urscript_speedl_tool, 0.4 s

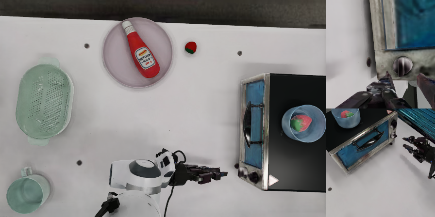R 235 959 -190, 94 34 -4, 34 -93 -11, 34. Camera 1055, 3 100 4, 100 -3 0

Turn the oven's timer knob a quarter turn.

speedl(in_tool([0.001, 0.001, 0.001, 0.00, 0.00, 0.00]), a=5)
rq_move(150)
